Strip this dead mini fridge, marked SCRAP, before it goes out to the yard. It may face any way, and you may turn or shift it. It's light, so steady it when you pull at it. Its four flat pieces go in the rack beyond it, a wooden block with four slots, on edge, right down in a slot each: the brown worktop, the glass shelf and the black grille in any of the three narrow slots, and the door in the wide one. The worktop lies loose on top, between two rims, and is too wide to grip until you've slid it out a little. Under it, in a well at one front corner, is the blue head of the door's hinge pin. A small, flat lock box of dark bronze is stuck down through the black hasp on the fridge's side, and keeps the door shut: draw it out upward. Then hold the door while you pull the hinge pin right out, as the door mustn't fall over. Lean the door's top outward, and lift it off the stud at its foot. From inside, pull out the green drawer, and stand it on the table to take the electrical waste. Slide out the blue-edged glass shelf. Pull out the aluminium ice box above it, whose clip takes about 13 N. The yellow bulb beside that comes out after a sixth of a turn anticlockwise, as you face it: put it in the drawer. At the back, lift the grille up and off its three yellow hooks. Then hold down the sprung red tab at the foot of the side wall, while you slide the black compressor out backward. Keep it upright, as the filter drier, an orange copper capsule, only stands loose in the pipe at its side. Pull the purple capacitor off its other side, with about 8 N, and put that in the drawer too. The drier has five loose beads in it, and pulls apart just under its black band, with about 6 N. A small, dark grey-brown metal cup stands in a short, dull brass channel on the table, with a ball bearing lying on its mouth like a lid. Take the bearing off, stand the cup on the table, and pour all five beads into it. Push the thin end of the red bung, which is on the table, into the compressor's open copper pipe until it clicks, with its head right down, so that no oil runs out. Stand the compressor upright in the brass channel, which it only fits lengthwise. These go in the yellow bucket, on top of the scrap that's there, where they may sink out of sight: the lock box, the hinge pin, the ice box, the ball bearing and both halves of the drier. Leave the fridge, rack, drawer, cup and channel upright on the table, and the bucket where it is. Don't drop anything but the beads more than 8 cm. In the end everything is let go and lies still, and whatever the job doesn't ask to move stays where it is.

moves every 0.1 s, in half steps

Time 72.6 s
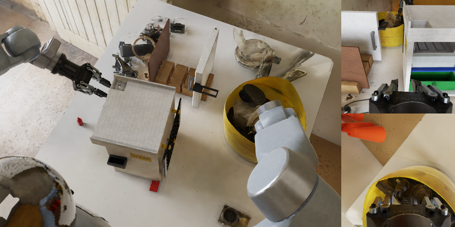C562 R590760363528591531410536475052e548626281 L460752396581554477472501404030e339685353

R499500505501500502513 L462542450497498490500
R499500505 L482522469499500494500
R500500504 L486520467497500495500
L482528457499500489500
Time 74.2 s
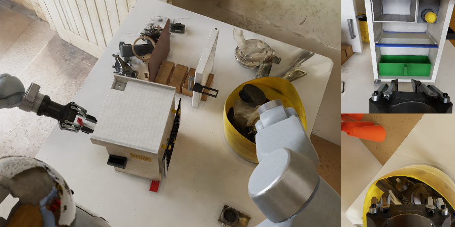C562 R589760364528591532410536475061e549626280 L450769375588542476474500404030e330686341

L499504494
hold
hold
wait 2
R498470497 L526504492
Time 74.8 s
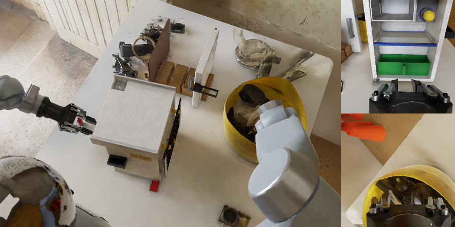C562 R589759363527591531410536475061e548625280 L450770375588542477474501403030e330686342

R494440494 L551512485502498503500
R497420495 L563516473500500507500
R499452494 L539506480
R482464485501506502500 L535508485
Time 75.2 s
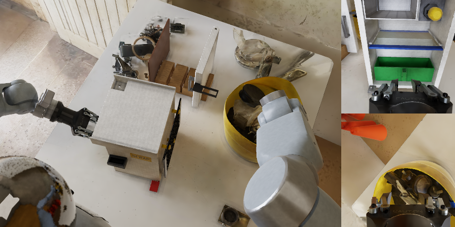C562 R587748363527591532410535476061e545619274 L460772372587544477475500403030e334688346

R462464473502510508500 L544516489502498503500
R461458481504508507500 L545516481
R452468481504510511460e471470473 L534512483
R439476477505514513460e467470475 L525516488
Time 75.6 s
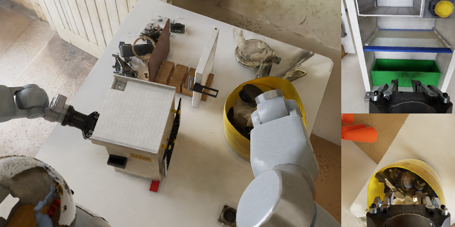C562 R577741359522592533405528484041e541614268 L468776369586545478476501403030e337689350

R439480470505516513466 L525514491
R464490477502508508485 L515508494
R461486481502506508495 L503504498500500500470
R445480476504512511500e469476474 L499502498500500500470
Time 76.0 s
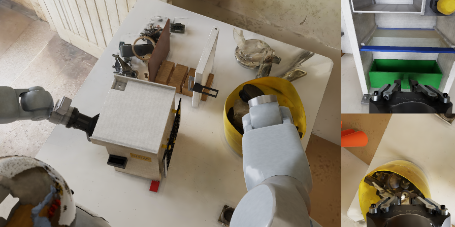C562 R567738355517593533402520493017e538610262 L470777368586545478475500403015e339690352

R435474475505512513500e461470467 L499502498500500500481
R468484479501506506500 L500500500500500500491
R470486476500508504500 L500500500500500500491
R452480472503512510500 L500502500498500501491
